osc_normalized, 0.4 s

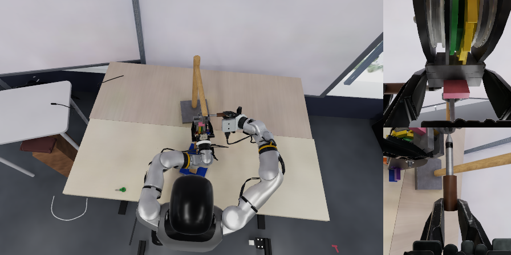R 435 -120 231, 63 58 -52, 59 8 80, 16. L 409 -20 190, 98 17 9, -17 99 0, 63. Camera -91 8 1041, 49 1 -87, 7 -100 2

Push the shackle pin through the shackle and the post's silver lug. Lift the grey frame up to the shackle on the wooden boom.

[-0.006, 0.026, -0.009, -0.001, 0.002, 0.011, 1.00, -0.002, 0.001, -0.005, -0.003, 0.005, 0.001, -0.14]
